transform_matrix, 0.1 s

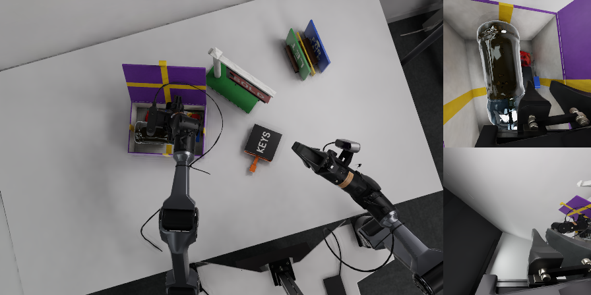R 280 -101 383, 68 66 33, 31 15 -94, 20. L 512 206 68, 39 22 -89, 86 -44 27, 37. Camera 223 105 1470, 10 -2 -99, -27 -96 -1
right matrix: 0.664 0.314 0.679 0.280 -0.741 0.147 0.656 -0.101 0.106 -0.938 0.330 0.383; gripper: 0.020
left matrix: 0.332 0.857 0.394 0.512 0.870 -0.439 0.223 0.206 0.365 0.269 -0.891 0.068; gripper: 0.037

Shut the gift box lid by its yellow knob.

right matrix: 0.664 0.315 0.679 0.280 -0.740 0.147 0.656 -0.101 0.106 -0.938 0.331 0.384; gripper: 0.021
left matrix: 0.371 0.840 0.396 0.507 0.851 -0.478 0.216 0.209 0.370 0.257 -0.893 0.111
